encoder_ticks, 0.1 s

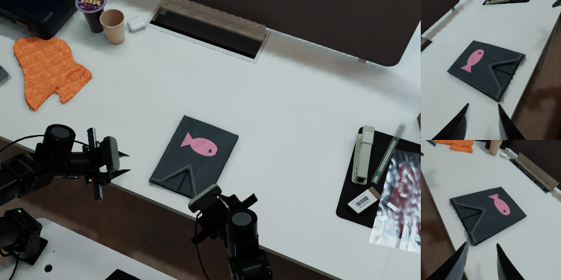R joints 37 57 23 9 -10 -25, 252 -79 148, 60 68 -42, 80 -52 30, 32. L joints -16 47 26 -11 25 37, 251 153 146, 60 -62 -50, -79 -54 -29, 32. Camera -189 -271 1253, 46 21 -87, 42 -91 1
2466,2696,2315,2149,1932,1758,32,1862,2578,2340,1917,2336,2471,32

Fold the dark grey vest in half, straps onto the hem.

2443,2628,2416,1925,1899,1773,32,1913,2567,2467,1704,2397,2504,32
